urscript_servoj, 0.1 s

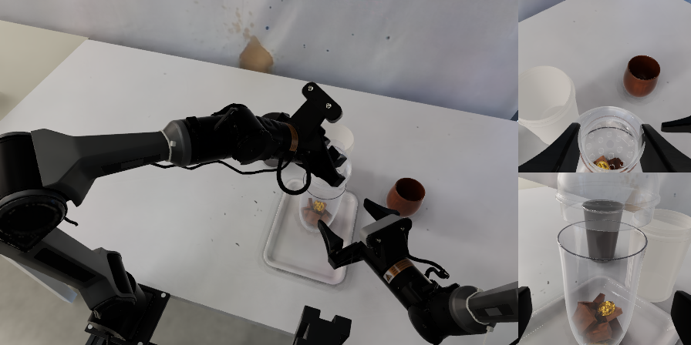R joints 46 94 -10 -1 -68 1, 250 -60 140, 71 68 -20, 69 -72 0, 99. L joints -44 82 -61 -1 20 0, 307 -3 245, 57 -54 -62, -69 -72 0, 40. Camera -125 1 727, 58 18 -80, 29 -96 0
servoj([0.8108, 1.6468, -0.1783, -0.0094, -1.1825, 0.0247]) # right
rq_move(3) # right
servoj([-0.7679, 1.4362, -1.0727, -0.0112, 0.3573, -0.0022]) # left
rq_move(152) # left

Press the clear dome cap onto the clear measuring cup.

rq_move(0) # right
servoj([-0.7786, 1.4464, -1.0606, 0.0084, 0.3635, -0.0157]) # left
rq_move(184) # left
